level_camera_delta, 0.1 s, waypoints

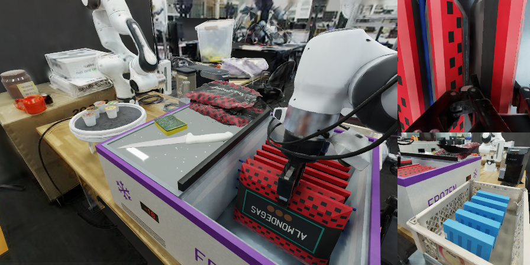R 197 359 310, -8 99 -14, -63 -16 -76, 37. Camera 553, -1 50 87, 100 1 0

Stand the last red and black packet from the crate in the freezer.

R486503505499497503464
